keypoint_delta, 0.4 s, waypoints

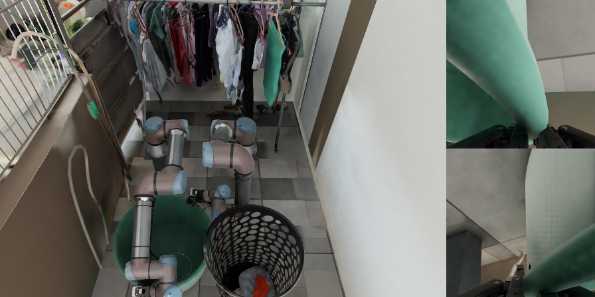R -230 1474 1024, -79 58 21, -36 -15 -92, 8. L -423 1479 530, -70 61 38, -36 16 -92, 7. Camera 1696, 0 71 71, 100 0 0

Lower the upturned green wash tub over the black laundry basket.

R498478507496501486502502500 L503460505502502500496505488
